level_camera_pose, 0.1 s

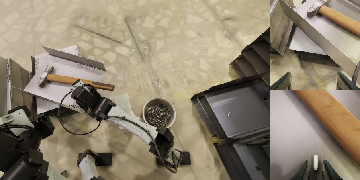R -271 631 248, -58 62 53, 68 1 73, 18. L -372 495 93, -40 61 69, 87 0 49, 55. Camera 881, -1 92 40, 100 1 0
R432658312442562553568501573018 L407624273460561569587500549055

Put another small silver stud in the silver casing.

R439652309439560552565501576018 L407624273460561569587500549056
